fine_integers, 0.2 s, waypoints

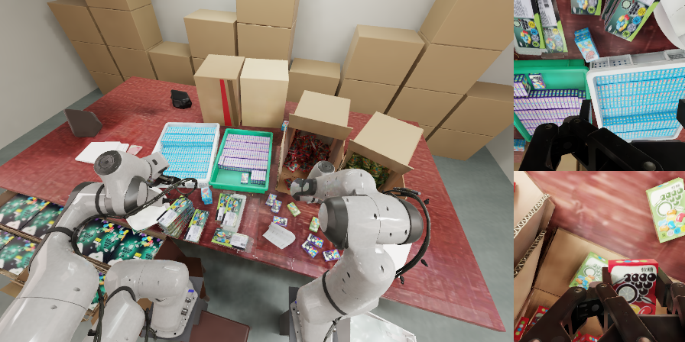R 534 -300 126, 24 0 -97, -18 98 -4, 46. L 353 360 394, 47 2 -88, 2 100 3, 88. Camera -114 -45 1078, 64 4 -77, 9 -100 2
53420,-30030,12597,-2626,28900,-249,4578,35265,35967,39441,380,26481,339,8844

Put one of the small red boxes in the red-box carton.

58103,-29378,11799,-1084,28937,-627,543,35265,35967,39445,379,26481,339,8847
